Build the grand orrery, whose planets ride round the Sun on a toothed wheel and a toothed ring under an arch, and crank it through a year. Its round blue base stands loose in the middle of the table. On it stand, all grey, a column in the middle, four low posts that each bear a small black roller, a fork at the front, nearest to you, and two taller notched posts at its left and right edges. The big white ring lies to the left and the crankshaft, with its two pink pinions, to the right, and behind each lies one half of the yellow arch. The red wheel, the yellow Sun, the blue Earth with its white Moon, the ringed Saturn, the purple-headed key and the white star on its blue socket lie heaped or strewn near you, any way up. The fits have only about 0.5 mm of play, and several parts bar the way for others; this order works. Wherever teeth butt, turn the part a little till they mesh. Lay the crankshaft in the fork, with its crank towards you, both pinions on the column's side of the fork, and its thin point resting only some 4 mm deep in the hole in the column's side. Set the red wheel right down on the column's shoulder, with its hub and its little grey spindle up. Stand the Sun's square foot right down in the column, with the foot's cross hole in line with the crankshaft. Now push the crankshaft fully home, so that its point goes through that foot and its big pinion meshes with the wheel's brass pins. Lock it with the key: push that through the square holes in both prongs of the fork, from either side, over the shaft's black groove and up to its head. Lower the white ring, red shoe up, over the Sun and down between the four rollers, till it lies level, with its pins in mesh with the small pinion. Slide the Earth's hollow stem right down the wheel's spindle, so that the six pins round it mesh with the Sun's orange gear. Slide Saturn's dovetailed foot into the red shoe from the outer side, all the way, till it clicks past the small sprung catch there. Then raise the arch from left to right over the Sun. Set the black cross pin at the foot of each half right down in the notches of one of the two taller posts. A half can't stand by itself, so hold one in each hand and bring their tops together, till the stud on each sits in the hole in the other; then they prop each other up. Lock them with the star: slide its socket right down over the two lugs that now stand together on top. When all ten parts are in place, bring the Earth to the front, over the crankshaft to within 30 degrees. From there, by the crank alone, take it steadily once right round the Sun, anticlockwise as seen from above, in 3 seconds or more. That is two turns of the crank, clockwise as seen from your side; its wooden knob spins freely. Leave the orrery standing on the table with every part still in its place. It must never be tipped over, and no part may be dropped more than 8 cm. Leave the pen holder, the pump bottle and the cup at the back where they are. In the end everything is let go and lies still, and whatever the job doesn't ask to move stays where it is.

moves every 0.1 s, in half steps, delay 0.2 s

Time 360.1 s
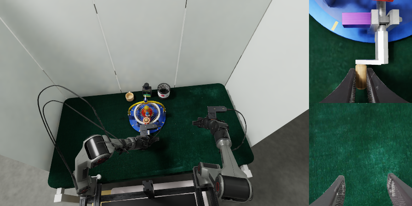C558 R572722355499582557600500502051 L486758342496590543600499510012

L508468499
L510466501
L514468501500500502500
L520468500
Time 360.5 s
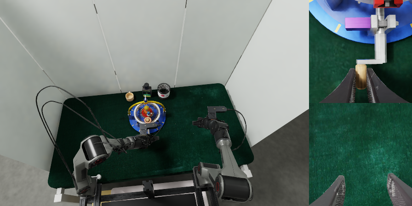C558 R572722355499582557600500502051 L486755342496590543600500510012

L524470500
L530472501
L532478501
L534482501
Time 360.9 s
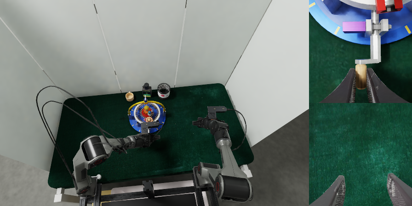C558 R572722355499582557600500502051 L487752343494590543599502510012

L532490501
L534494501
L534498501
L534502501
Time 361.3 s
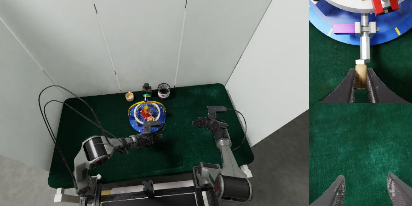C558 R572722355499582557600500502051 L491750343494590543599502510012

L530506501
L528508501
L524512500
L520514500
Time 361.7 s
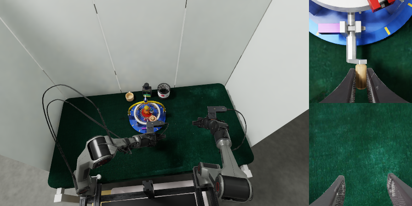C558 R572722355499582557600500502051 L495751344495590543600501510012

L518516500
L514518499
L510522499
L508522499
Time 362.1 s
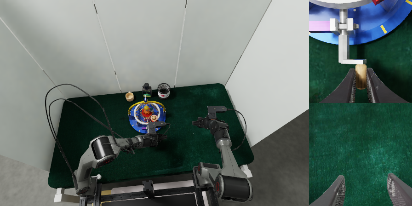C558 R572722355499582557600500502051 L497754344494590543600502510012

L502524500
L496522502502498498500
L492522501
L490522501
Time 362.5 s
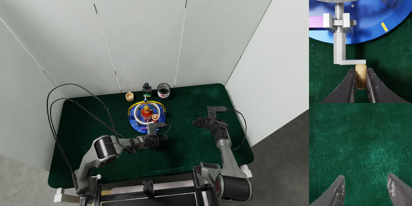C558 R572722355499582557600500502051 L497757344494590543599502510012

L486520499
L482518498
L480516498
L478514498
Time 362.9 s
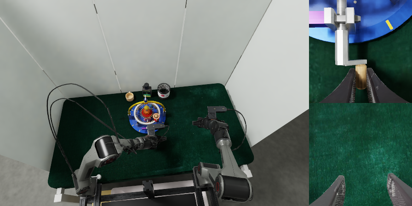C558 R572722355499582557600500502051 L496760344495590544600500510012

L476508498
L476504498
L476500498
L474498497
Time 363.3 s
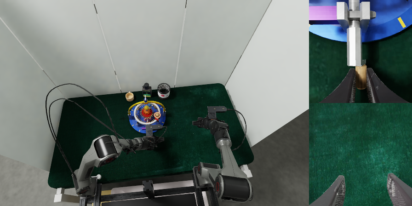C558 R572722355499582557600500502051 L493762343496590544600500510012

L480498498
L482494498
L480492498
L480492498
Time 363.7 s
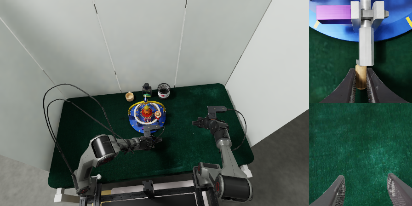C558 R572722355499582557600500502051 L490762343496590543600499510012

L484488498
L486486501
L490488501
L492490499
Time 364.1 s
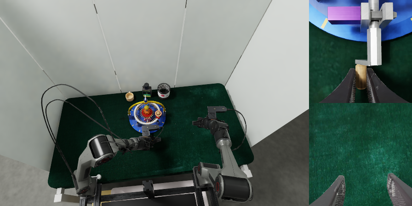C558 R572722355499582557600500502051 L488761343496590543600499510012

L494492499
L494492501
L496492502
L496492500
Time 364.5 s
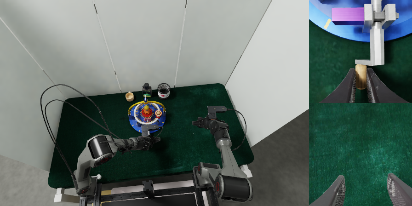C558 R572722355499582557600500502051 L488761342496590543600500510012

L496494500
L496494502
L498496502
hold
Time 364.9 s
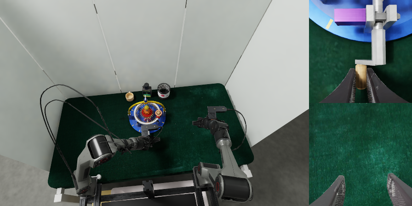C558 R572722355499582557600500502051 L487760342496590543600500510012

hold
L498496500
L494492499
L492488499
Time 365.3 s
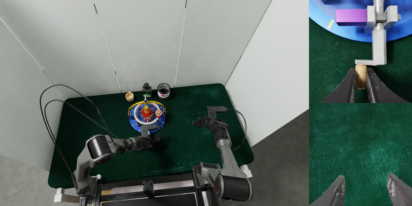C558 R572722355499582557600500502051 L487760342496590543600500510012

L490484499
L492482499
L494482499
L498482500
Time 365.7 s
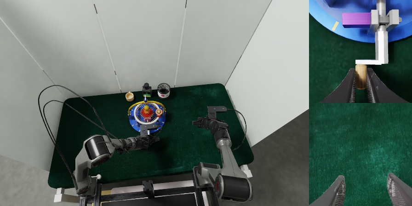C558 R572722355499582557600500502051 L486758342496590544599500510012

L500482500
L504480500
L508480499
L510480499
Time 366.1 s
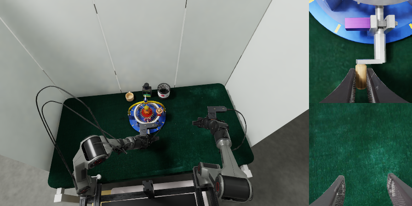C558 R572722355499582557600500502051 L486755342496590544600499510012

L512480499
L514482499
L518482500
L520484500
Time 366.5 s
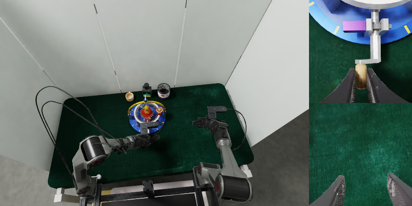C558 R572722355499582557600500502051 L487752342496590543600500510012

L522486500
L524490500
L528492501
L532494501
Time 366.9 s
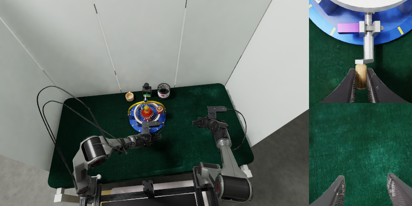C558 R572722355499582557600500502051 L489751343495590543599501510012

L534496501
L536500502
L536504502
L536508504
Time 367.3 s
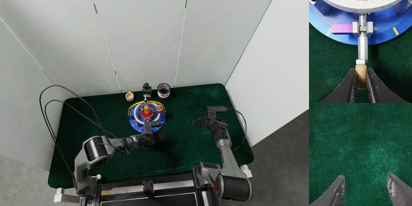C558 R572722355499582557600500502051 L491750343493590543599502511012

L536512504
L532516501
L530520501
L526522501
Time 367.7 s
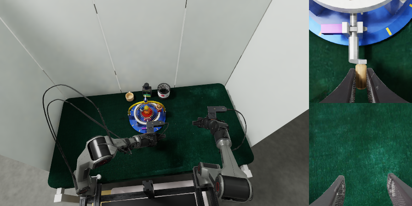C558 R572722355499582557600500502051 L495751343493590543599502511012

L524526500
L518530500
L516532500
L510534501
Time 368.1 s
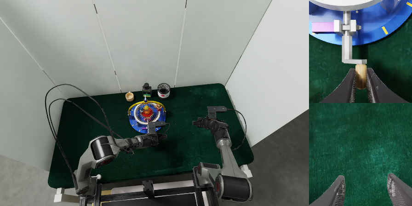C558 R572722355499582557600500502051 L496753344493590544599502511012

L504536502
L500536502
L496536500
L490534499
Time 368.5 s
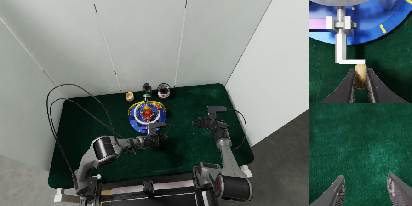C558 R572722355499582557600500502051 L498756344495590544599501510012

L486534499
L484532498
L480530498
L474528497
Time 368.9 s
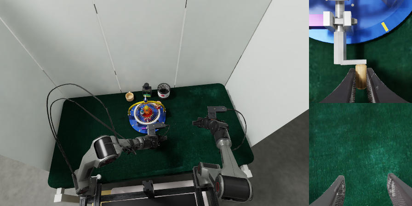C558 R572722355499582557600500502051 L497758344497590544599499510012

L470526497
L466522497
L464516496
L466508499
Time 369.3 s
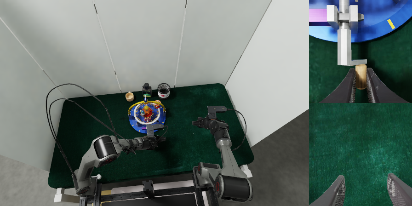C558 R572722355499582557600500502051 L495761343497590544600498510012

L474502499
L488500499
L492498499
L492496499
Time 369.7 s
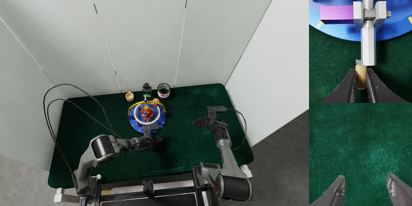C558 R572722355499582557600500502051 L489762343494590543600502510012

L492498499
L494496501
L496494500
hold
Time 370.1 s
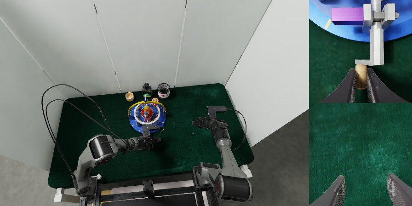C558 R572722355499582557600500502051 L488761342494590544599502510012

hold
hold
L504502500
L504502500
